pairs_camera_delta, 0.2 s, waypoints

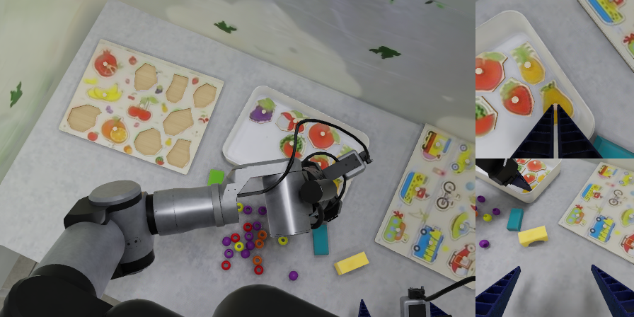R 282 261 1004, -8 -49 87, 99 -10 3, 103. L 186 64 1123, 43 0 90, 49 84 -23, 7. Camera 1119, 0 -27 -96

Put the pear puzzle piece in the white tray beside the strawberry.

R: position x=+0 y=+0 z=+0 grip=+1 | L: position x=-2 y=-1 z=+1 rotation rx=-0.1 ry=+0.0 rz=-0.2 grip=+12
